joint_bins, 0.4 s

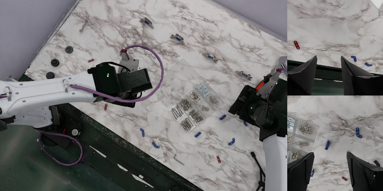R joints 6 100 76 -41 0 3, 384 -262 112, 43 4 -90, 5 -100 -1, 58. L joints -43 91 66 -57 -8 -61, 205 106 91, 20 2 -98, 32 -95 5, 42. Camera 149 -12 770, 15 10 -98, 52 -85 -1

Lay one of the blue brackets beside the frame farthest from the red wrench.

127 95 100 124 126 124 171 100 151 146 122 138 82 102
